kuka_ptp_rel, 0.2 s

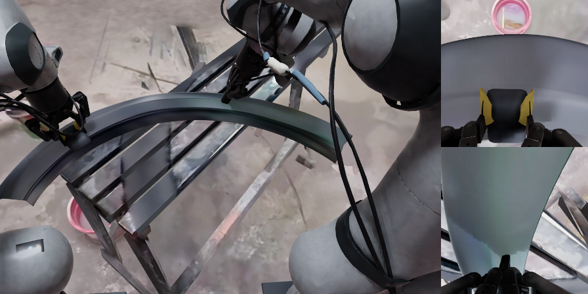R joints -1 6 9 -127 33 128 77, 518 -109 1005, -5 44 -90, -100 0 6, 0. L joints 18 -20 -16 -152 -15 131 -28, 395 282 1006, 0 -9 -100, 66 -75 7, 52. Camera -132 -25 1602, 62 -7 -78, -7 -100 4

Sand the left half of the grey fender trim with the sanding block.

R: PTP_REL {A1 -0.09, A2 0.26, A3 -0.06, A4 0.40, A5 -0.24, A6 -0.57, A7 -0.14}
R: GRIP(0.1)
L: PTP_REL {A1 0.73, A2 -3.48, A3 1.84, A4 -3.60, A5 -0.78, A6 0.96, A7 0.86}
L: GRIP(10.7)
